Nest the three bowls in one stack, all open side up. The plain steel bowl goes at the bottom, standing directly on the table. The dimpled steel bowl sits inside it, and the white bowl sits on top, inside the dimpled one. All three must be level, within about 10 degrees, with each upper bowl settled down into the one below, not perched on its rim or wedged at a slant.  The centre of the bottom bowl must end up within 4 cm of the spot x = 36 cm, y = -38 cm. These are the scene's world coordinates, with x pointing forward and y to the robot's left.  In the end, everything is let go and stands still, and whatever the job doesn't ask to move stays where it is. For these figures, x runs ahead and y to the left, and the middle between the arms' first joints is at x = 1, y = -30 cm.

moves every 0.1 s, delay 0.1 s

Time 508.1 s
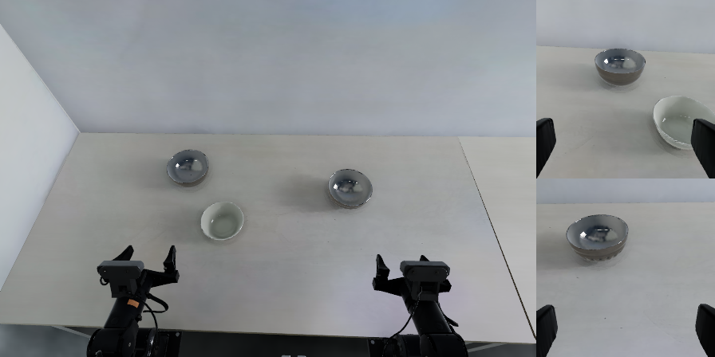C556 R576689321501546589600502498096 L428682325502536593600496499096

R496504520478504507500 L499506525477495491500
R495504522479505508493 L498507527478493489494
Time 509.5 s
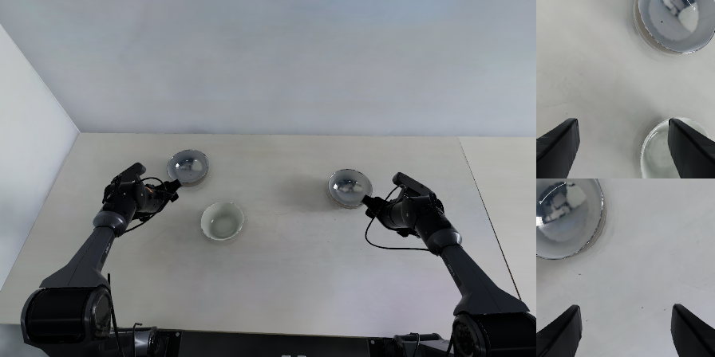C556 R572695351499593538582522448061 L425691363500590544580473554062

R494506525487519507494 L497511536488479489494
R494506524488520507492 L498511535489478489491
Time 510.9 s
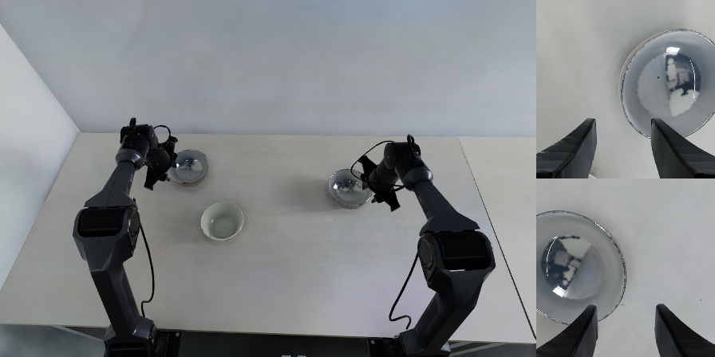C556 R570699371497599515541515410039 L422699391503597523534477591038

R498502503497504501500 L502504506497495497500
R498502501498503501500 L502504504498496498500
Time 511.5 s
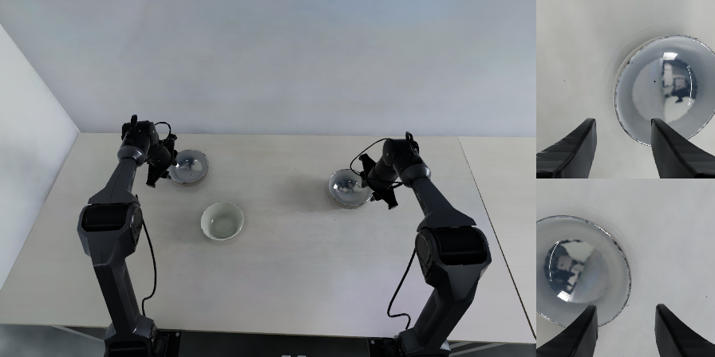C556 R569699373496599513537514408039 L422699393503598521529479593038

R499501499 L502502499
L502502500
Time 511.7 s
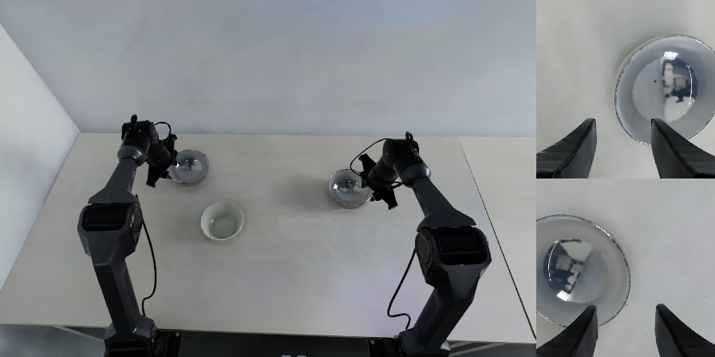C556 R569699372496599513537513408039 L422699393504598521529479593038

hold
hold
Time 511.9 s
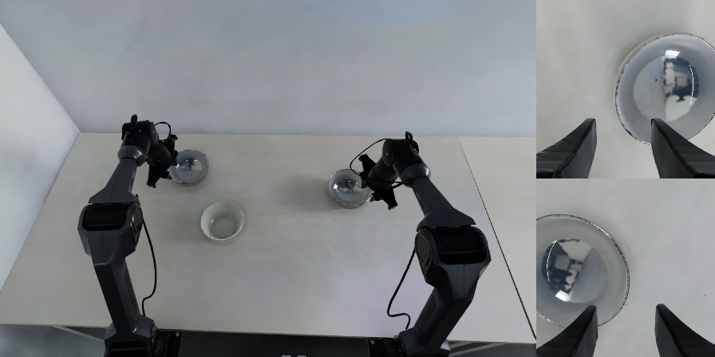C556 R569699372496599512537513408039 L422700393504598520529479594038

hold
hold
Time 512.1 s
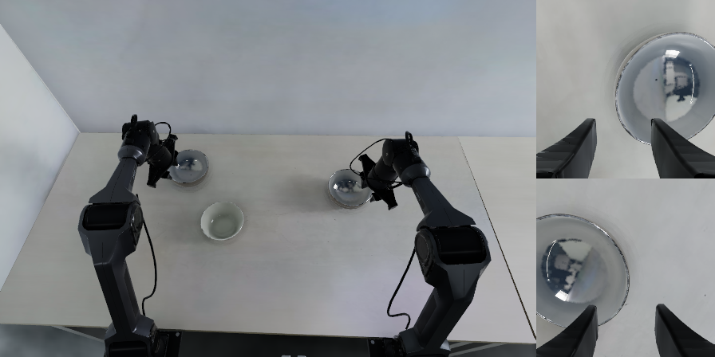C556 R569699372496599512537513408039 L422700393504598520528479594038

R498515501499499500500 L502515501498500500500
R497528502 L503528502496500500500
R497530501498499500500 L504529502496500500500
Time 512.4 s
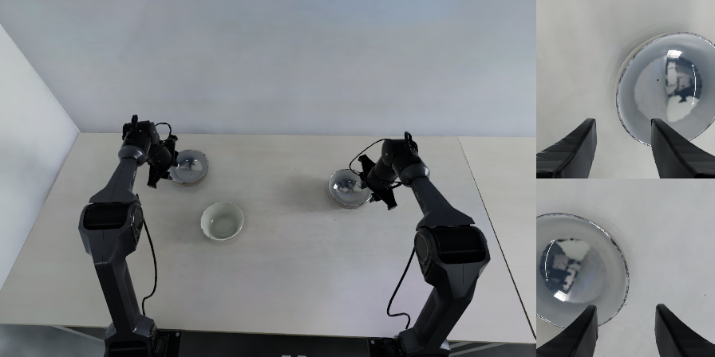C556 R569701372496599511537512408039 L422702393504598519528481594038

R498530502498500500493 L504529503496501500494
R498526503499500500493 L504526505498501500494
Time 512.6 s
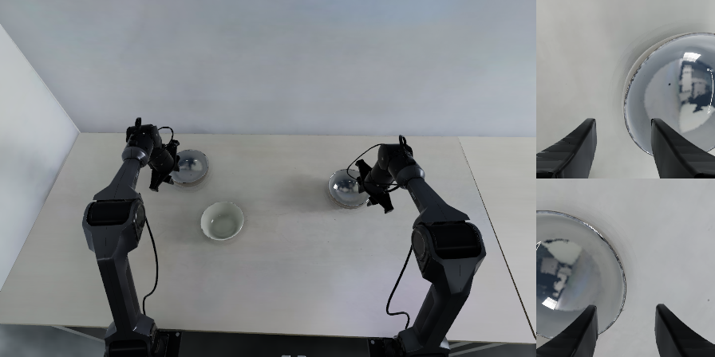C556 R568707372496600509537510408038 L422707392505599515527485595037

R499524503 L504524505499501501500
R499521502 L504519506500501501500
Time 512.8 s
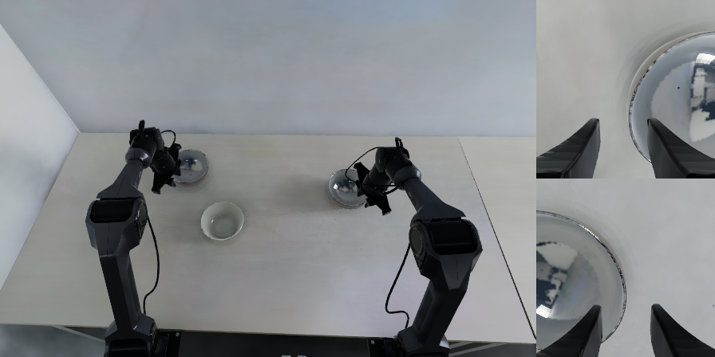C556 R568711373496600508537509408033 L423712392505599512527487595033

R500514502 L503512505
R499512502 L502510504
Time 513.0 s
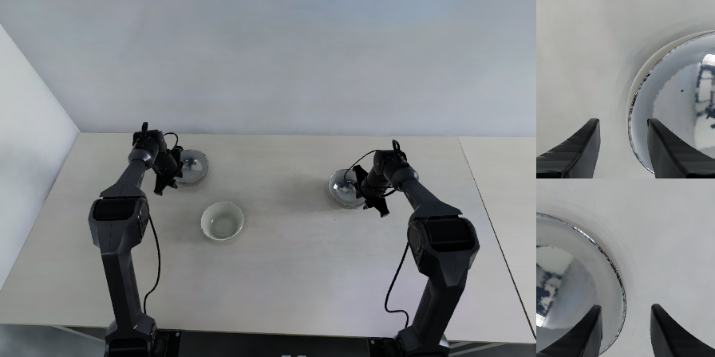C556 R568714373496600508537509408033 L423715393505599511527488595033

R499511501 L502509505
R500511501 L502510505
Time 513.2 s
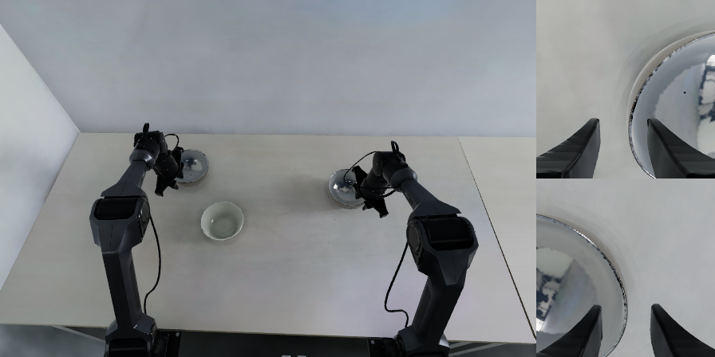C556 R568715373496600508537509408033 L423716393505599511527488595033

R500511501 L502511504
R500511501 L502511503
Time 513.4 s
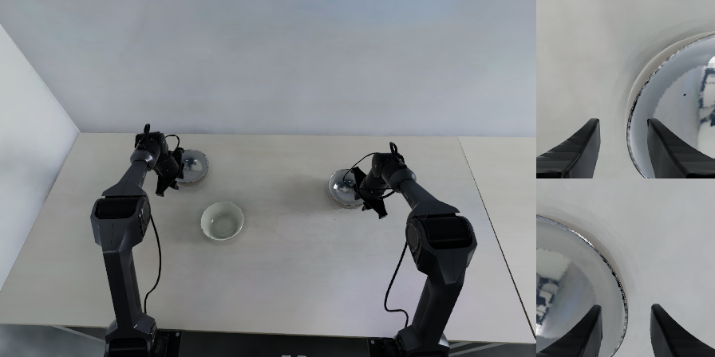C556 R568716373496600508537509408033 L423717394505599512527488595033

R500512500 L502511502
R500510500 L502510502
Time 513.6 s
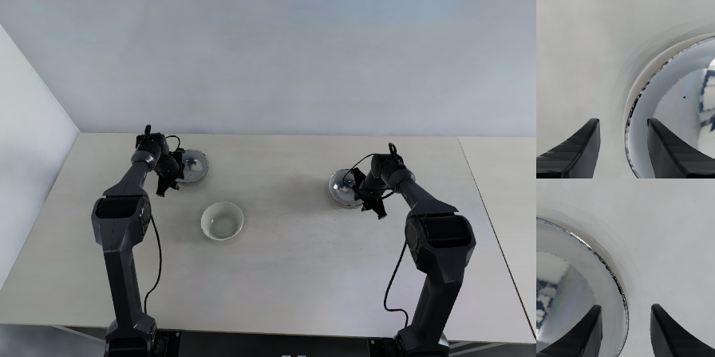C556 R568718373496600508537509408033 L423718394505599512527487595033

R500507500 L503507501
R500504500 L503505501
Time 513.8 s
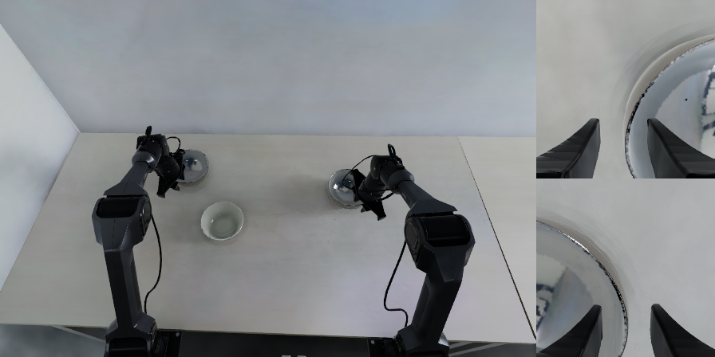C556 R568719373496600508537509408033 L423720394505599512527487595033

R500503500 L502503501
R500502499 L502503501
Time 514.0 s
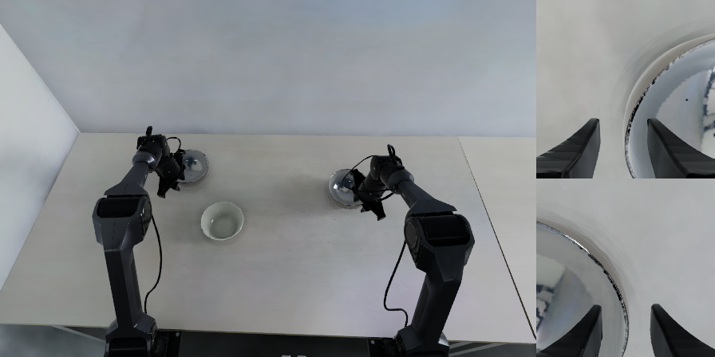C556 R568719374496600508537509408033 L423720394505599512527487595033

R500502499 L502503501
L502502501
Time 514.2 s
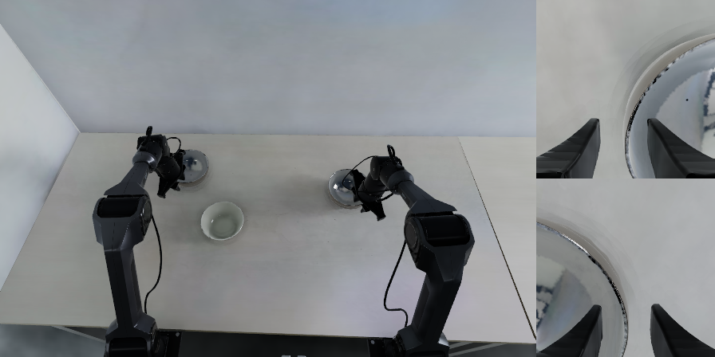C556 R568720373496600508537509408033 L423720394505599512527487595033

L502502500
L501502500
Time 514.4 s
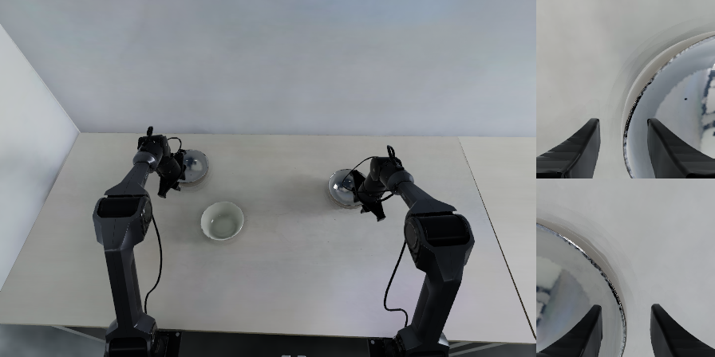C556 R568720373496600508537509408033 L424720394505599512528487595033

hold
hold
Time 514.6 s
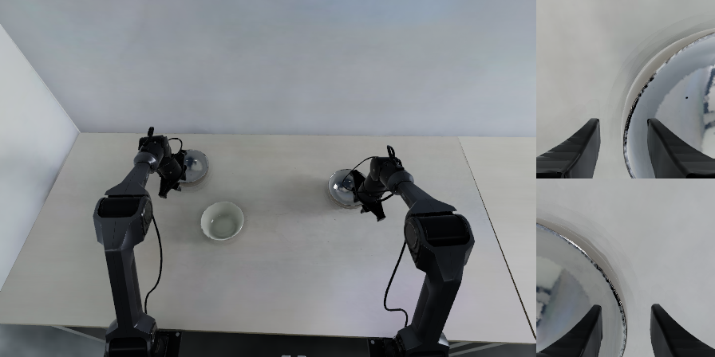C556 R568720373496600509537509408033 L424721394505599512528487595033

hold
hold
R500500500500499500468 L499500499499500500467
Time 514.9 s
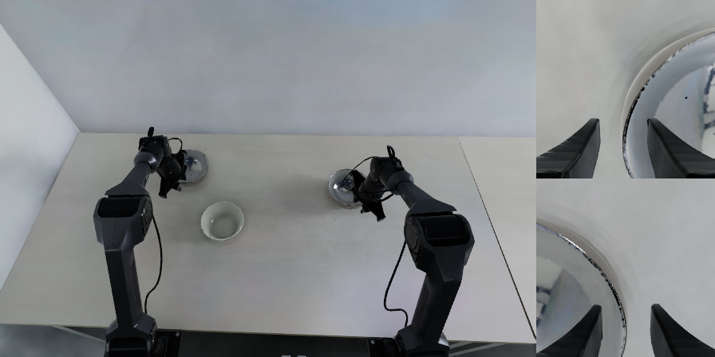C556 R568720373496600508537509408033 L424721394505599513528487595033

R500500501500499500468 L499500499499500500467
R500499501500499500483 L500500500500500500483
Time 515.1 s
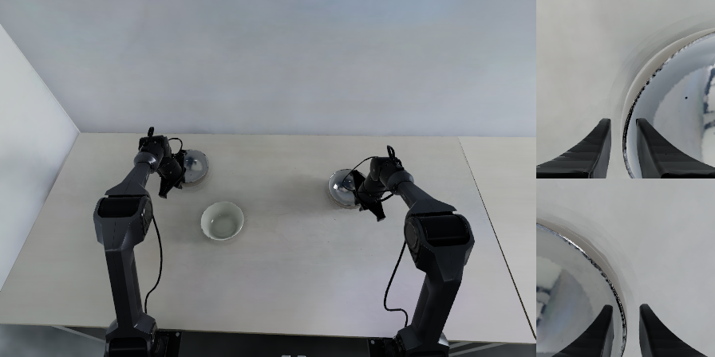C556 R567720373496600508537509408012 L424721394505599513528487595012

R500499500500500500495 L500499500500500500495
R500499500500500500495 L500499500500500500495
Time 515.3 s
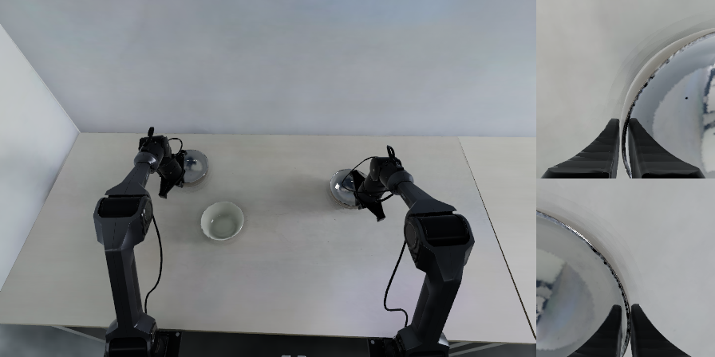C556 R567720373496600508537509408006 L424721394505599512528487595005

R500499500500500500495 L500500500500500500495
R500486500 L506484497500501500495
R498473499 L512469494500502500495
R492458494 L528458486500508500495
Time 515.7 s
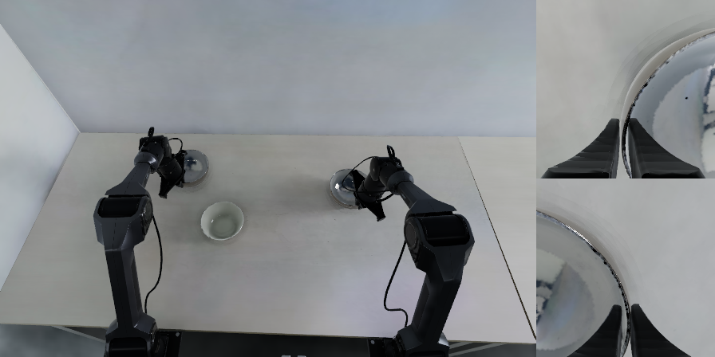C556 R567719373496600508538509408006 L425720394505599512528488595005

R486447489 L542449481502513500495
R488460492 L546459481503515500495
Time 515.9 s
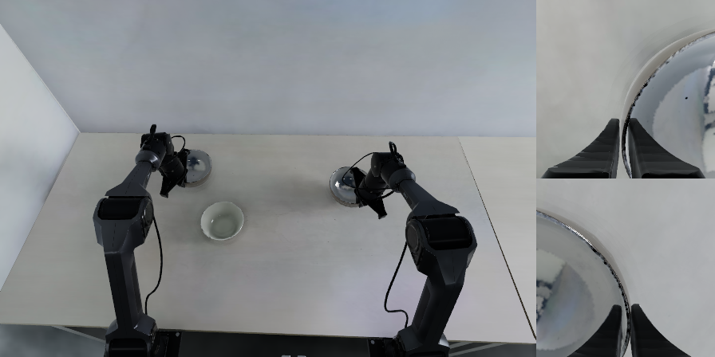C556 R566713372496600507538508408006 L429714391505599510532489594005

R494477496 L545475480502514500495
R499490499 L541487479501513500495
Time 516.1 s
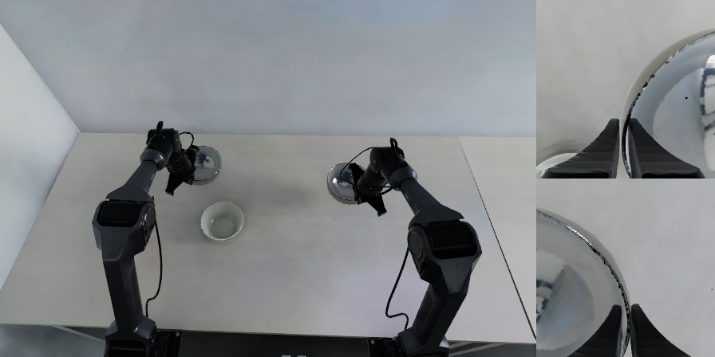C556 R563707370495600507539509408006 L437708388506599511540487591005

R501494502 L529492484500509500495
R501494502 L529492486501509500495
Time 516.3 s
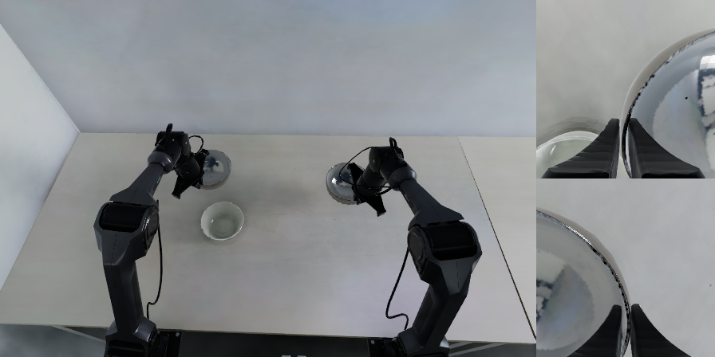C556 R563707370495600507539508408006 L444707384507599509546489588005

R502494503 L532492486502510500495
R502495502 L536492483503511500495
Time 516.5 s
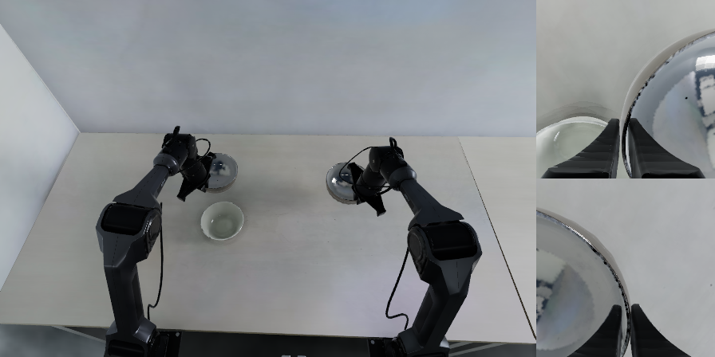C556 R563706370495600507539509408006 L448707381507599508550490586005

R501496502 L530492488504509499495
R501497501 L531492490504509499495
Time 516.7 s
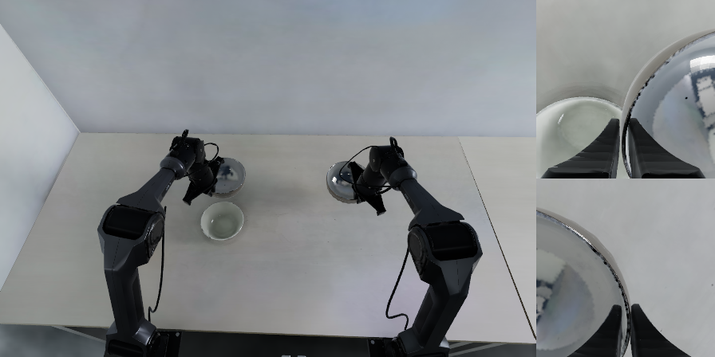C556 R563706370495600508538509408006 L454707377507600506555491583005

L533492489504510499495
L537492487504511499495
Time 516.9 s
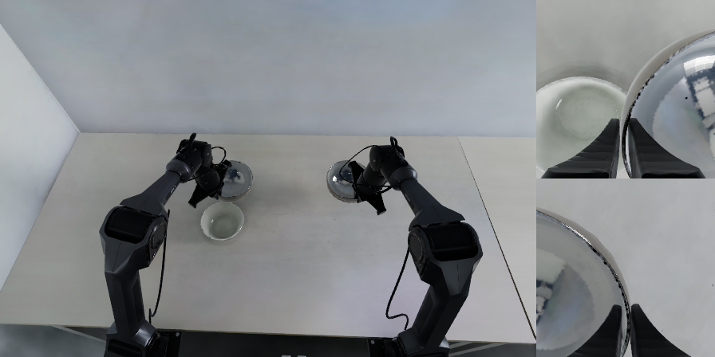C556 R563705371496600509538510408006 L459707375508599506559490580005

L531492490504509499495
L531492489504509499495
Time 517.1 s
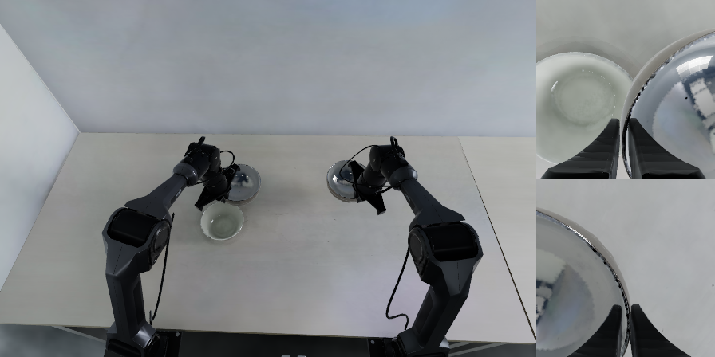C556 R563705371496600509538510408006 L465707372508599506564490577005

L533492488503509499495
L537493486503510499495
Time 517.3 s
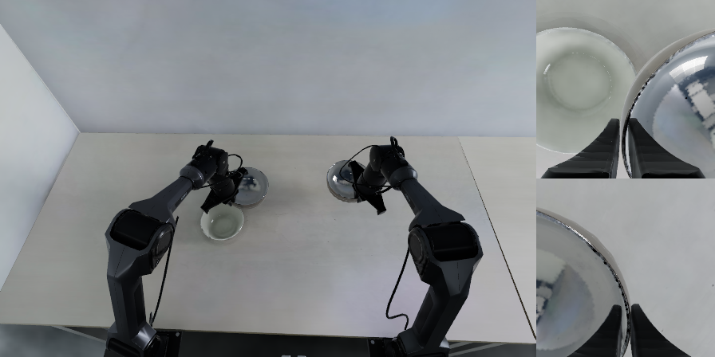C556 R563705371496600509538510408006 L470707369509599506567490573005

L531493489503508499495
L531492489503508499495
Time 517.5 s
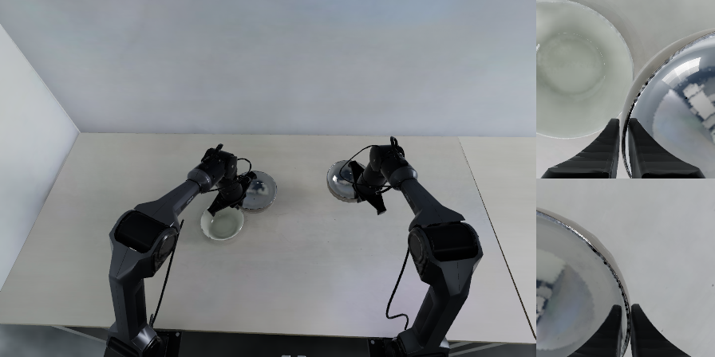C556 R563705371496600509538510408006 L475707366509599505572490569005

L533492488503509498495
L538493486503510498495
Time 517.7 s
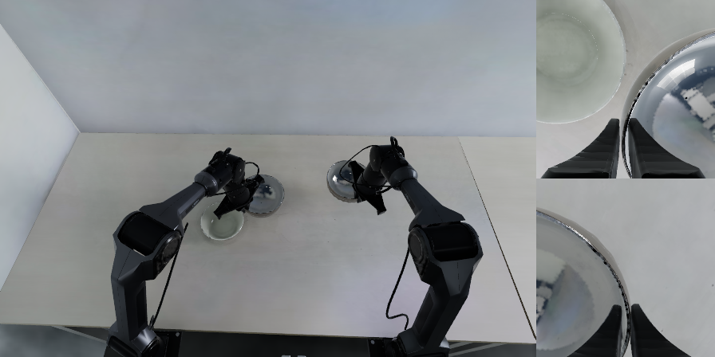C556 R563705371496600509538510408006 L480708363509599505575490565005

L532492490503508498495
L533495490503508498495
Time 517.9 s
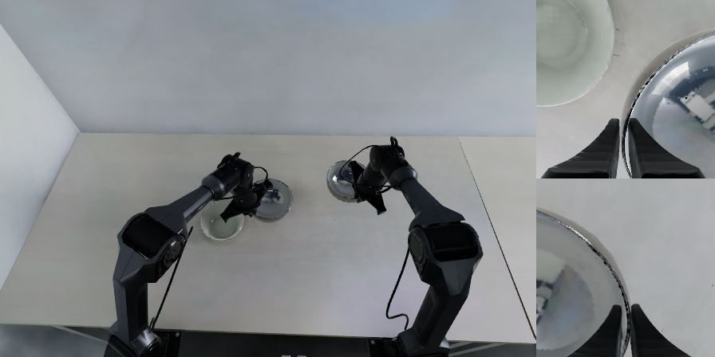C556 R563705371496600509538510408006 L486707360510599504579490561005

L535498489503509498495
L539501486503510499495
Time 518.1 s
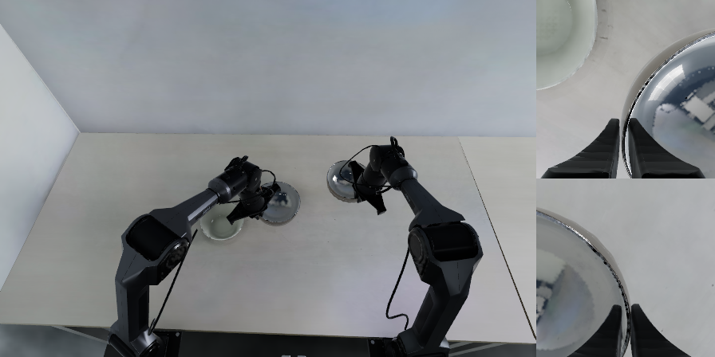C556 R563705371496600509538510408006 L490707358510599504582489557005

L532500491503508499495
L528506494503507498495
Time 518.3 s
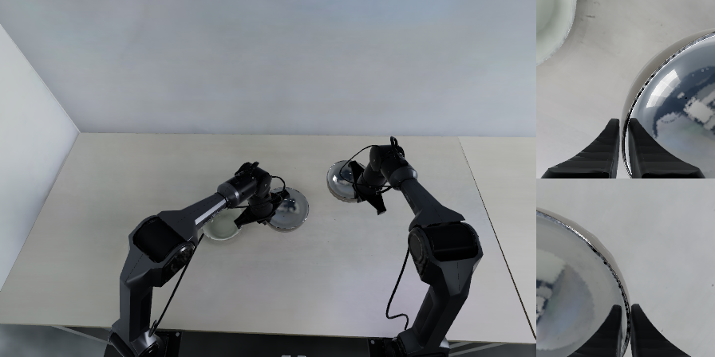C556 R563705371496600509538510408006 L496709354510599503585490552005

L524510496503506498495
L522512497503506498495
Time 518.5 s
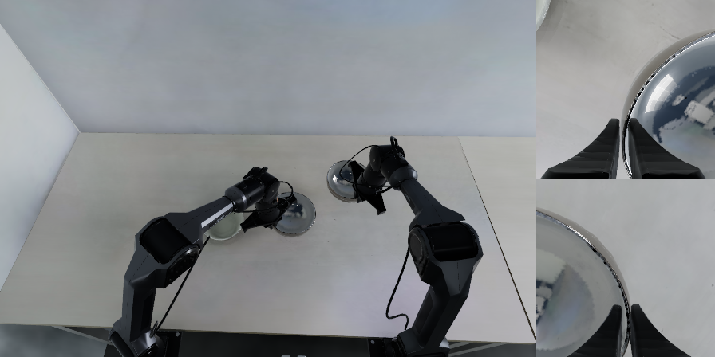C556 R563705371496600509538510408006 L500710352510599503587490549005

L521511497503506498495
L515506500503504498495
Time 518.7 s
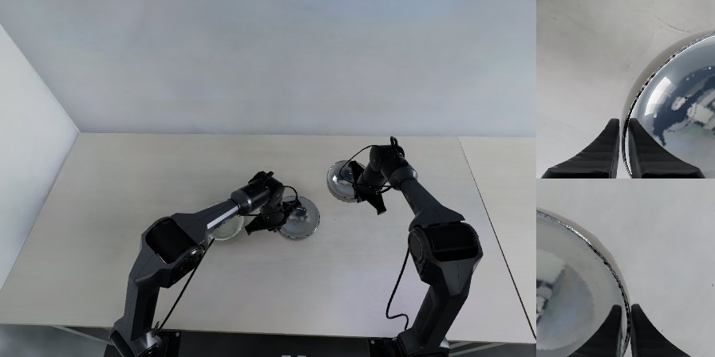C556 R563705371496600509538510408006 L503713351510599503588490546005

L511505502503502498495
L508506503502501498495
